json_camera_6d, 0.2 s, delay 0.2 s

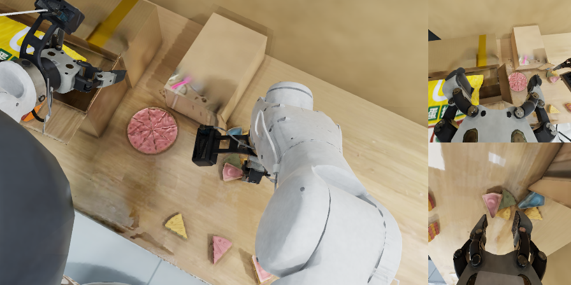R 69 47 991, -19 34 92, 15 -92 37, 55. L -207 -154 869, 48 -42 77, 82 54 -22, 120. Camera 965, 0 -37 -93
{"right": {"position": [0.069, 0.047, 0.991], "rotation": [-0.970, -0.211, -0.122, 0.153, -0.918, 0.366], "gripper": 0.055}, "left": {"position": [-0.207, -0.154, 0.869], "rotation": [0.321, -0.732, -0.601, 0.816, 0.536, -0.217], "gripper": 0.120}}

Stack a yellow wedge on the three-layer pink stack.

{"right": {"position": [0.066, 0.051, 1.002], "rotation": [-0.970, -0.210, -0.123, 0.152, -0.918, 0.368], "gripper": 0.054}, "left": {"position": [-0.207, -0.154, 0.869], "rotation": [0.321, -0.732, -0.601, 0.816, 0.536, -0.217], "gripper": 0.120}}
